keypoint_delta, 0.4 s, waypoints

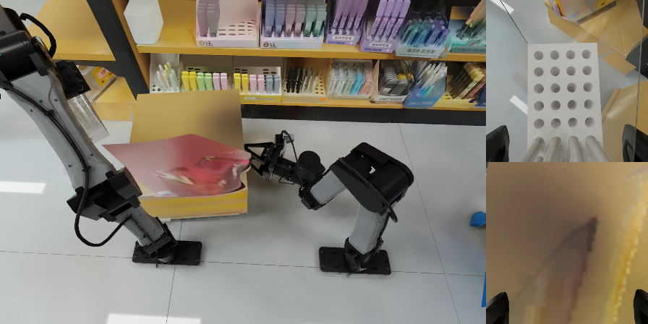R 14 700 434, -90 -5 42, 1 99 14, 84. L -417 464 449, -35 80 49, 82 0 58, 76. Camera 857, 0 87 50, 100 0 0

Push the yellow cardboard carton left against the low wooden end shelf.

R482495489493493472487501479 L500500500491500494509500507
